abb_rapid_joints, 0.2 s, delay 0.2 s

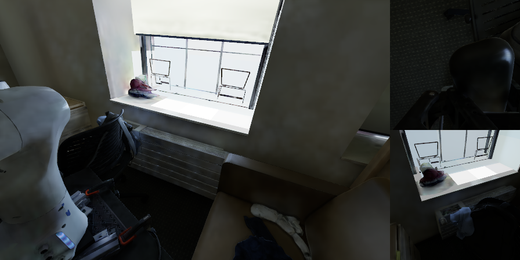R joints 118 32 -27 -131 35 156 147, 23 513 -21, 0 0 -100, 100 8 0, 56. Camera 26 -420 498, 70 52 -48, 63 -78 7
MoveAbsJ [118.4,32.1,-26.7,-131.0,34.8,156.4,146.9], vmax, fine, tool0;
g_MoveTo 55.8;

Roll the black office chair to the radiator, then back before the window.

MoveAbsJ [114.1,31.9,-22.7,-130.4,29.1,157.6,132.2], vmax, fine, tool0;
g_MoveTo 15.0;
